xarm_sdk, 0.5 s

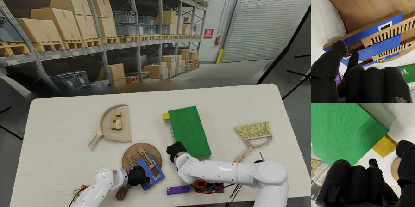R 452 -72 103, -2 14 -99, -99 -14 0, 51, tips 0 -106 208, 8 -169 203, -3 -123 128, 10 -123 116, 29 -121 107. L 341 125 54, -25 -14 -96, 59 -81 -4, 23, tips 0 130 219, -3 158 202, -14 122 126, 0 125 114, 14 123 106. Camera 61 51 1369, 49 -2 -87, -7 -100 -1
right.set_servo_cartesian([451.8, -71.9, 103.2, -179.9, 8.3, -81.9])
right.set_gripper_position(454)
right.move_thumb(-0.2, -106.1, 208.3)
right.move_index(8.1, -168.9, 202.7)
right.move_middle(-3.3, -123.0, 127.8)
right.move_ring(9.8, -123.1, 116.3)
right.move_little(29.3, -120.9, 107.2)
left.set_servo_cartesian([341.0, 124.9, 53.9, -177.8, 16.7, 37.0])
left.set_gripper_position(213)
left.move_thumb(0.3, 129.5, 218.6)
left.move_index(-2.8, 157.6, 202.2)
left.move_middle(-13.9, 122.4, 125.7)
left.move_ring(-0.3, 125.0, 114.2)
left.move_little(14.2, 123.2, 105.6)

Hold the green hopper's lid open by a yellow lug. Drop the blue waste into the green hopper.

right.set_servo_cartesian([453.8, -71.1, 92.2, -179.9, 8.3, -82.1])
right.set_gripper_position(475)
right.move_thumb(0.1, -106.4, 208.2)
right.move_index(8.3, -168.6, 202.6)
left.set_servo_cartesian([338.5, 126.0, 33.7, -179.9, 11.7, 36.9])
left.set_gripper_position(201)
